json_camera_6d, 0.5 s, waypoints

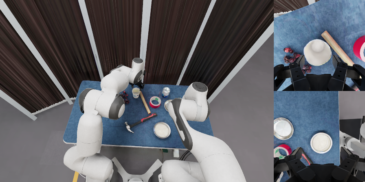R 281 164 935, -3 56 83, -12 82 -56, 85. L -2 -26 1262, -3 56 83, 92 33 -19, 61. Camera 1158, 3 -57 -82
{"right": {"position": [0.281, 0.164, 0.935], "rotation": [0.993, 0.110, -0.043, -0.115, 0.819, -0.562], "gripper": 0.085}, "left": {"position": [-0.002, -0.026, 1.262], "rotation": [0.382, -0.757, 0.530, 0.924, 0.333, -0.189], "gripper": 0.061}}

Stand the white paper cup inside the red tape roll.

{"right": {"position": [0.281, 0.164, 0.935], "rotation": [0.993, 0.110, -0.043, -0.115, 0.819, -0.562], "gripper": 0.085}, "left": {"position": [-0.011, -0.020, 1.278], "rotation": [0.383, -0.757, 0.529, 0.923, 0.332, -0.193], "gripper": 0.061}}
